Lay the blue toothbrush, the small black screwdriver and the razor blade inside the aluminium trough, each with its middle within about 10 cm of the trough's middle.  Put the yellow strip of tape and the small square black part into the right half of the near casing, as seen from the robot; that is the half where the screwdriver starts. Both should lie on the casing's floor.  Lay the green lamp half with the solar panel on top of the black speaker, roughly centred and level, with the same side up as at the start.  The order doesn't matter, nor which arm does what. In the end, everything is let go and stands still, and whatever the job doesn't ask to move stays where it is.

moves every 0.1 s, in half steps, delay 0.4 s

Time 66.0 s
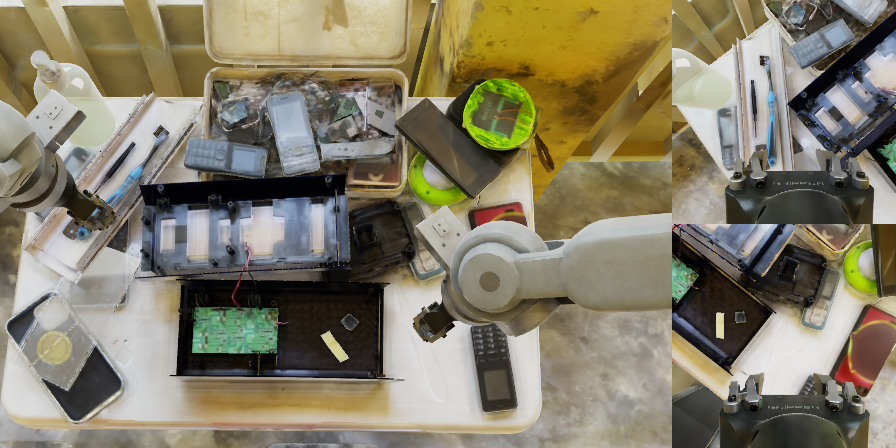C573 R535784310494600507581501559059e619669300 L423782345510599513579500438059e411632283

hold
hold
hold
hold
hold
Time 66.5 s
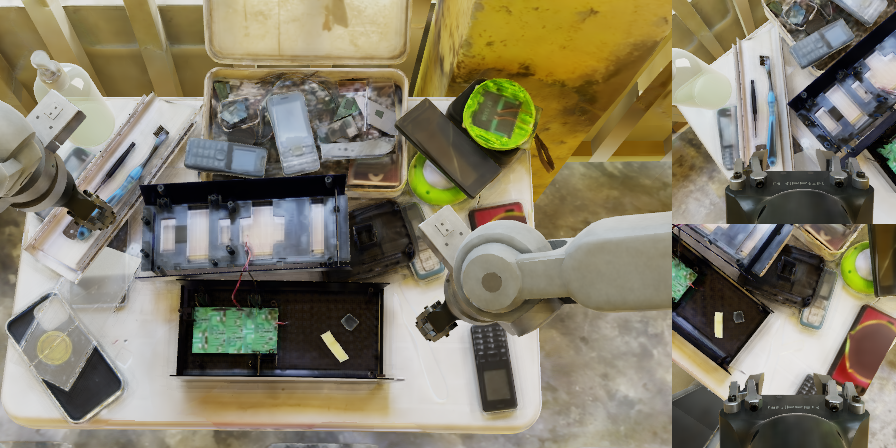C573 R535784310494600507581501559059e618666300 L423782345510599513579500438059e411632283

hold
hold
hold
hold
hold
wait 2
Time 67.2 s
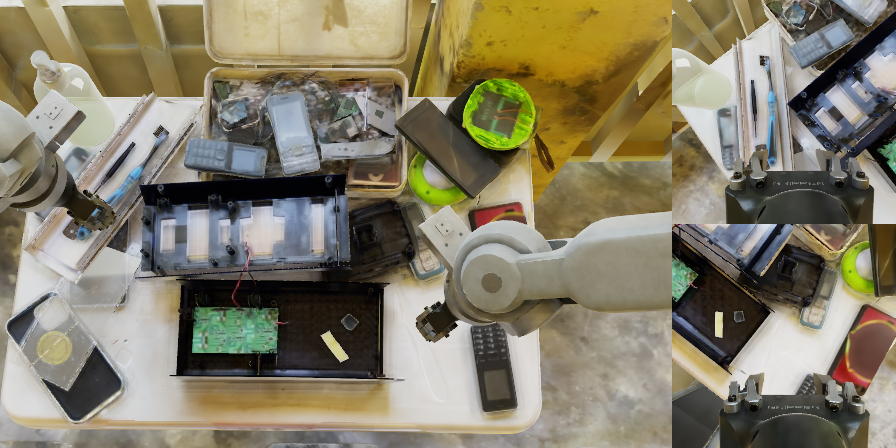C573 R535784310494600507581501559059e618666300 L423782345510599513579500438059e411632283

hold
hold
hold
hold
hold
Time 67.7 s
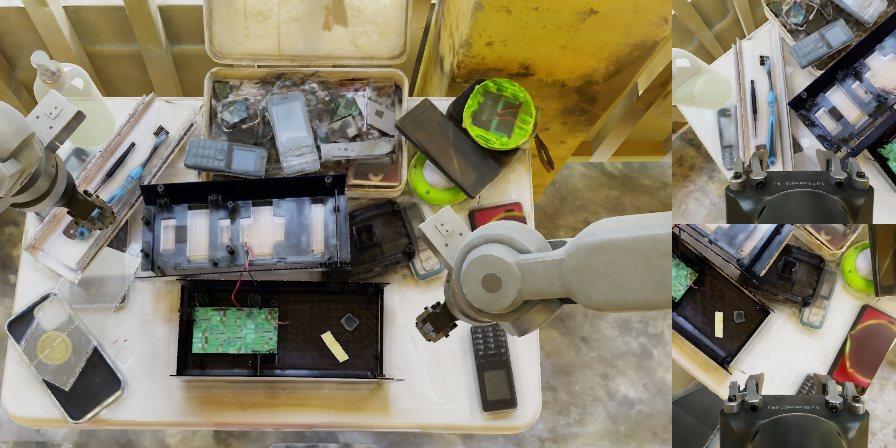C573 R535784310494600507581501559059e618666300 L423782345510599513579500438059e411632283

done
